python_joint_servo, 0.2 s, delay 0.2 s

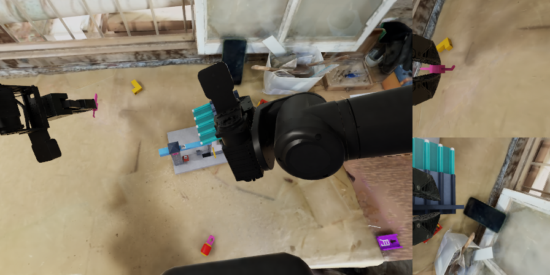R joints -135 -32 121 -132 -151 4 -75, 466 -75 228, 74 -12 -67, 17 -92 34, 19. L joints -73 68 -62 -83 -56 -59 -28, 564 343 103, 51 -28 -81, -1 94 -33, 12. Camera 164 16 718, 40 -3 -91, -7 -100 0
right.servo_j([-2.358, -0.562, 2.116, -2.308, -2.631, 0.063, -1.313])
right.gripper.move(0.019)
left.servo_j([-1.274, 1.192, -1.076, -1.446, -0.984, -1.028, -0.490])
left.gripper.move(0.012)

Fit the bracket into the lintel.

left.servo_j([-1.041, 1.599, -1.079, -1.989, -0.750, -0.588, -0.248])
left.gripper.move(0.000)
